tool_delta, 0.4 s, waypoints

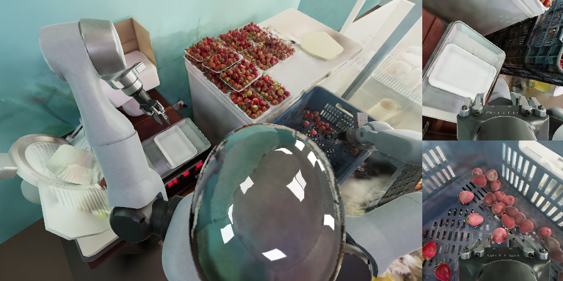R 597 879 529, 0 87 48, 100 1 -1, 27. L -197 698 492, 46 86 -21, 78 -50 -37, 50. Camera 1045, 0 87 50, 100 0 0

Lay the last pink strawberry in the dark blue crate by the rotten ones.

R490498511499498500524 L500500500500500500501
